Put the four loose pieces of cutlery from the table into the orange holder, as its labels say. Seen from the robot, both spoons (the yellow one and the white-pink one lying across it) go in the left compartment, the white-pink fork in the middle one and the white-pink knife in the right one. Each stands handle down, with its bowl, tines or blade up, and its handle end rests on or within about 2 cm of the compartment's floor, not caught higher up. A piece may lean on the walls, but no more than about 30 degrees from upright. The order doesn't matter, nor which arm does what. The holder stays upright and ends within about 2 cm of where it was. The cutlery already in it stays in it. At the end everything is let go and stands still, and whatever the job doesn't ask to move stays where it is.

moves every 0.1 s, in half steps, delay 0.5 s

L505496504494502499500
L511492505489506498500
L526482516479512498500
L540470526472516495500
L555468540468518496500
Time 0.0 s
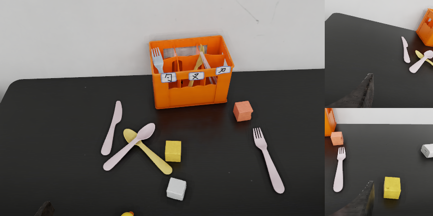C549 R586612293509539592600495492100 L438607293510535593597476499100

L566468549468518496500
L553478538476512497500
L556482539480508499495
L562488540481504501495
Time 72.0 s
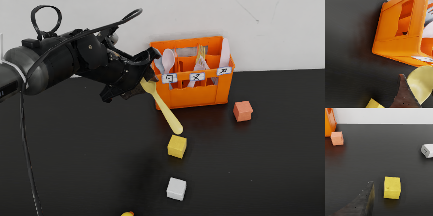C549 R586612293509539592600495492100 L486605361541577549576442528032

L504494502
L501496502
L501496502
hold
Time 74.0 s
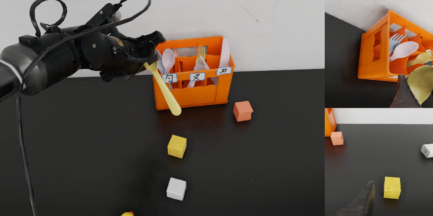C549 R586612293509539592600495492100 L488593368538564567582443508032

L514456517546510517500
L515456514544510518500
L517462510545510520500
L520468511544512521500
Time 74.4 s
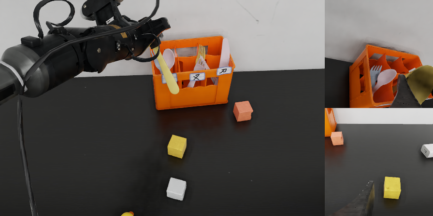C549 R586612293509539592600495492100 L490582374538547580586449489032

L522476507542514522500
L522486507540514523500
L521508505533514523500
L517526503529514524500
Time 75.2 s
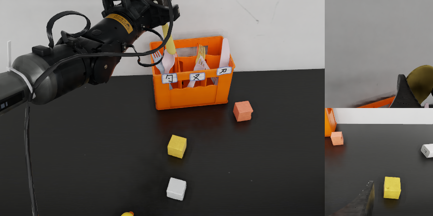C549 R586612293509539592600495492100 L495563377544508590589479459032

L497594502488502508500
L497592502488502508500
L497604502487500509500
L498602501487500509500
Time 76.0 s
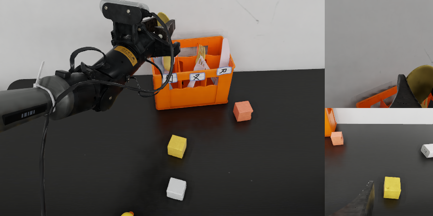C549 R586612293509539592600495492100 L497580378549508587587493452032

L494558499491500504500
L494558499491500504500
L493552497491500504500
L495548496492500503500
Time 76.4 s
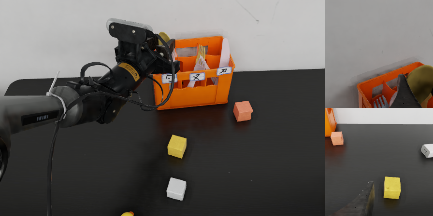C549 R586612293509539592600495492100 L497591378549513586587495451032

L495546496492500503500
L496546498492500503500
L496546498492500503500
L495542496494500502500
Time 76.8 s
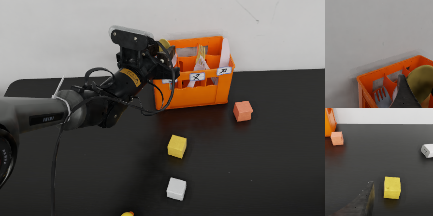C549 R586612293509539592600495492100 L497595378549515586587494451032

L495534496495500503500
L495530496
L493528497
L495526496
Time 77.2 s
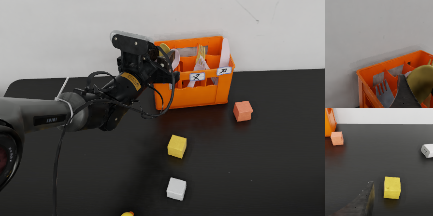C549 R586612293509539592600495492100 L497598378549516586587494451032

L495526496494500502500
L496524498
L497514499
L499508498
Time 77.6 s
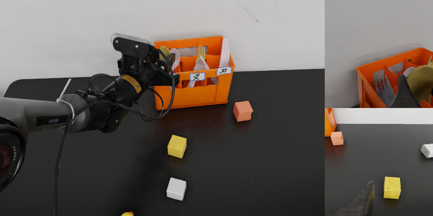C549 R586612293509539592600495492100 L497600378549517586587495451032

hold
hold
hold
hold
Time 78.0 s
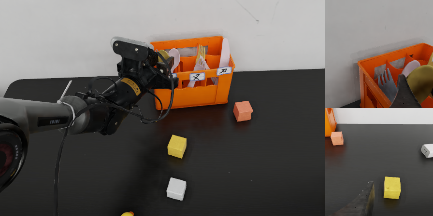C549 R586612293509539592600495492100 L496603378548519585587495452032

L501498502499500498514
L500498500499498498511
L500498500500498500506
hold
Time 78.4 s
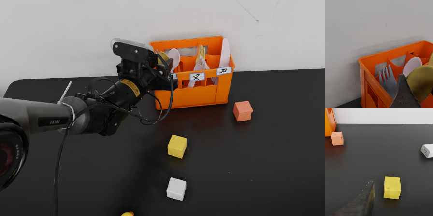C549 R586612293509539592600495492100 L496603378548520585587495452032

hold
hold
hold
hold
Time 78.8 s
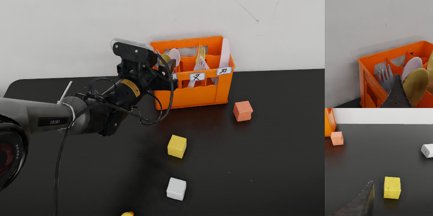C549 R586612293509539592600495492100 L496603378549520585587494452043

hold
hold
hold
L498494497
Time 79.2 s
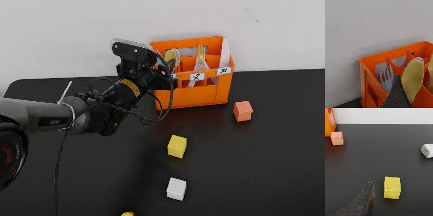C549 R586612293509539592600495492100 L496603378548519586588494452043

L496488491
L486474476
L479460463
L479446449499504498500
L482440439494508499500
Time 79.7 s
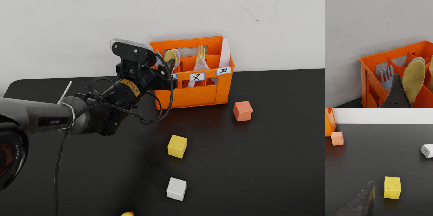C549 R586612293509539592600495492100 L495603378548520586588494453043

L484442435487512502508
L486448434480512506508
L475456442478506510510
L462462449480498514507
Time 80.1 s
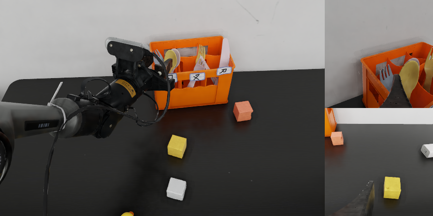C549 R586612293509539592600495492100 L494599374547520586588494453043

L461472464485494513506
L462480477490492510500
L475492488495494506500
L485496496497496502500
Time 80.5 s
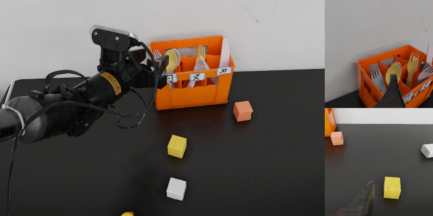C549 R586612293509539592600495492100 L491589364552526581585492448052

L492500498
L494502499
L496500501
L496500501
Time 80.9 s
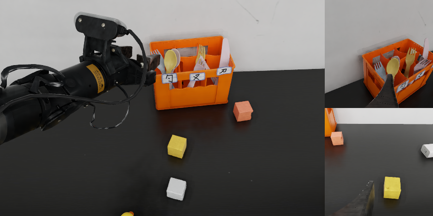C549 R586612293509539592600495492100 L486584358548535580587494450058

hold
hold
hold
hold
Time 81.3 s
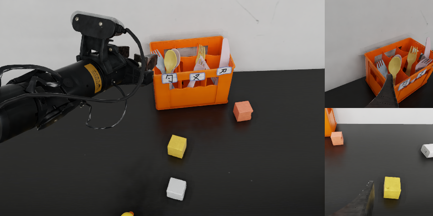C549 R586612293509539592600495492100 L485583358548536580587494451058

hold
hold
hold
hold
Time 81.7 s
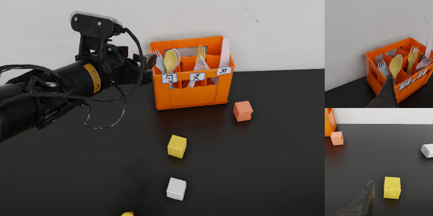C549 R586612293509539592600495492100 L485583358547536580587494451058

hold
hold
hold
hold
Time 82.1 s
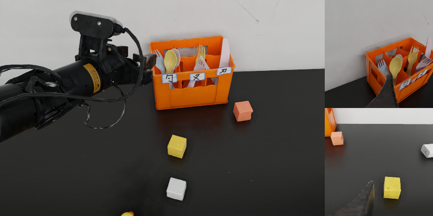C549 R586612293509539592600495492100 L485583358547536580587494451058

hold
hold
hold
hold
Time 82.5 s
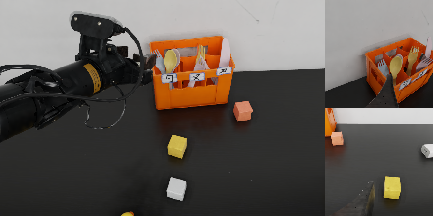C549 R586612293509539592600495492100 L485583358547536580587494451058

done
